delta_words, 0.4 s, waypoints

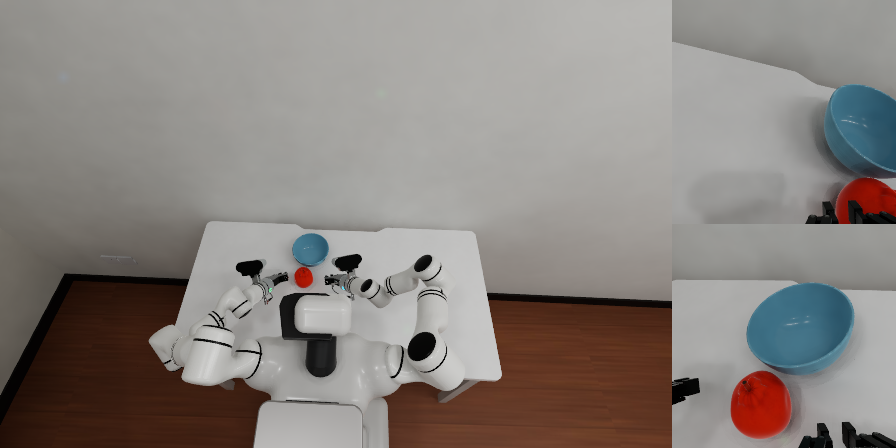R -44 1257 606, -45 74 50, 89 30 35, 17. L -225 1252 615, 25 73 64, 95 -31 -2, 17. Camera 1344, -1 83 56, 100 2 0

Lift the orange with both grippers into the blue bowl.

R left 5 down 1 near 1 tipaway 0 close 1 L left 9 down 5 near 22 tipnear 1 cw 3 close 1
